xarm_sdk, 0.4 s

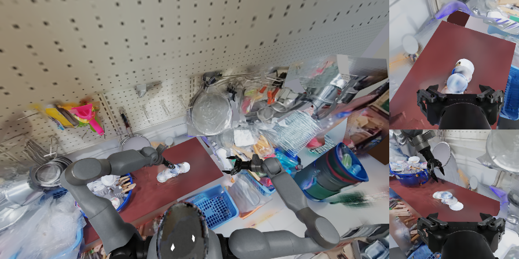R 480 -245 252, 35 80 -50, 92 -40 0, 102. L 539 119 174, 35 -30 -89, -64 -77 1, 101. Camera -86 -19 1245, 66 -3 -75, -3 -100 2
right.set_servo_cartesian([480.3, -245.1, 252.5, -180.0, -60.1, 66.4])
right.set_gripper_position(850)
left.set_servo_cartesian([539.4, 119.1, 173.5, 179.6, -27.6, -39.5])
left.set_gripper_position(846)

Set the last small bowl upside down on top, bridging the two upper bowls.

finish()
